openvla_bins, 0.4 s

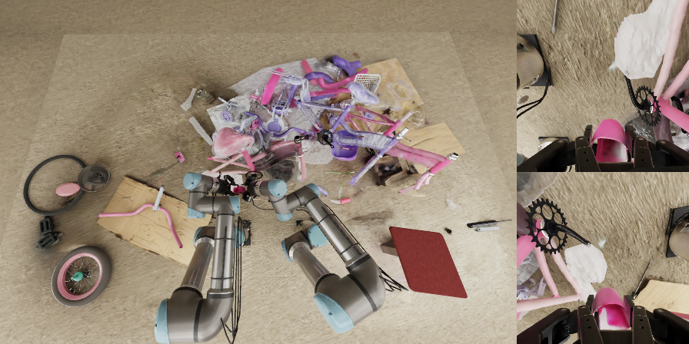R -88 97 1021, -58 10 81, -18 95 -24, 44. L -123 100 1023, 53 21 82, -2 -97 25, 47. Camera 1248, 2 -25 -97

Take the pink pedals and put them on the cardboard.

129 126 129 128 129 129 210 128 128 128 127 128 128 24
